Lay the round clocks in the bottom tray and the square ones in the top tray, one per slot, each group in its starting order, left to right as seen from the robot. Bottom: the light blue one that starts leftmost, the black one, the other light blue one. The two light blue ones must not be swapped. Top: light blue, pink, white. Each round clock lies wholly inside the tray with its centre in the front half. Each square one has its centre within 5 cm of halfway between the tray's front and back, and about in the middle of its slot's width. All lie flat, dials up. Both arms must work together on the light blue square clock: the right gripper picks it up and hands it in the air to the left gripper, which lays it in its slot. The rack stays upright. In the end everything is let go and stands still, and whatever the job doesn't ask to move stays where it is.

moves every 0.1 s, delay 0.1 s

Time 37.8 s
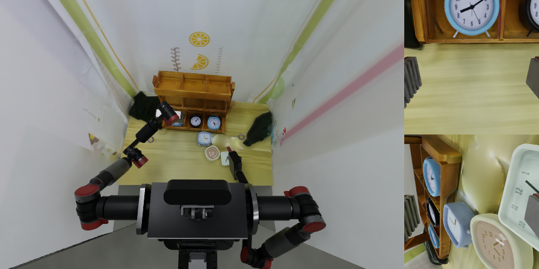C572 R546795319480558579514581443071e552731192 L461773361502599516599500490070e417732304

R497506512
R499503508
R500505503
R500508500
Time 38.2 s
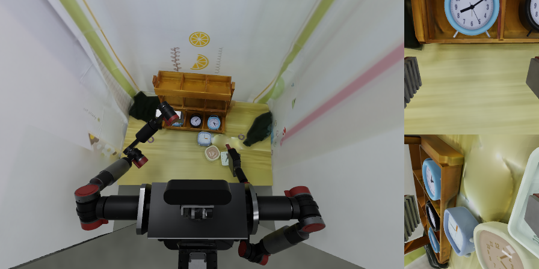C572 R545798323480558579514581444071e551733196 L461773361502599516599500490070e417732304

R500507498
R500505496
R500503491
R501502487499502500500e507495488
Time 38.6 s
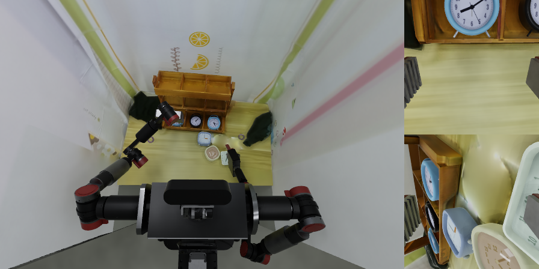C572 R545799323481557580513582445069e553734195 L461773361502599516599500490070e417732304

R501502485499503500500
R500502484500503500500
R501502484500503500500
R501503484499503500500
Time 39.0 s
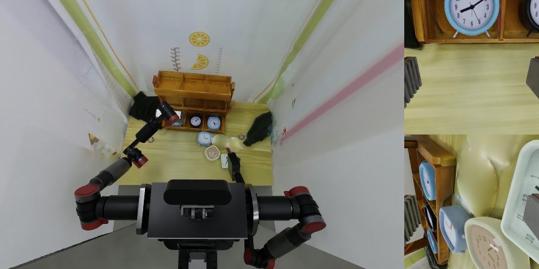C572 R545799317484557581511582444069e556731190 L461773361502599516599500490070e417732304

R500502485499503500500
R500502484499503500500
R501502484499503500500
R501502484500503500500
